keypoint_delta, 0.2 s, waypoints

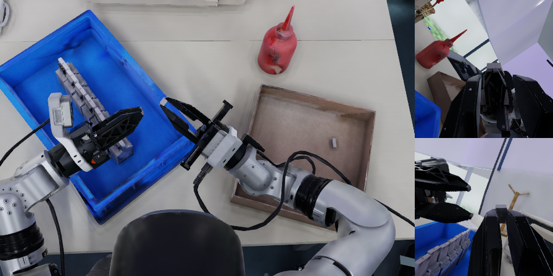R -12 680 297, -79 -39 46, 60 -37 71, 8. L -59 683 283, 82 -21 53, 14 -83 -55, 29. Camera 861, 6 94 34, 100 -6 0

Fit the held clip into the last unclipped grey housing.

R492494504505495504496501493 L509497504500492496500500501
